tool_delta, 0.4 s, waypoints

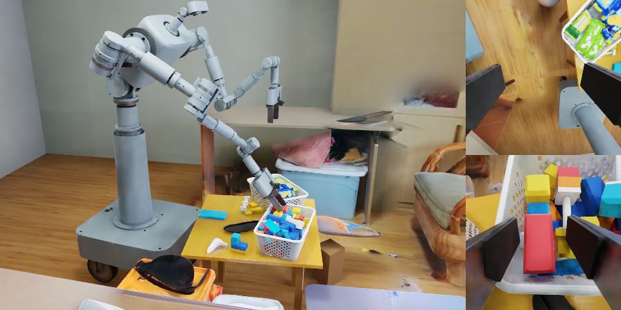R 217 861 1684, 58 79 -19, -30 -1 -95, 52. L 219 591 2196, 0 100 -1, -38 -1 -93, 88. Camera 983, 0 34 94, 100 0 0

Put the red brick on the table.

R500500502500500500501 L500500500500500500500
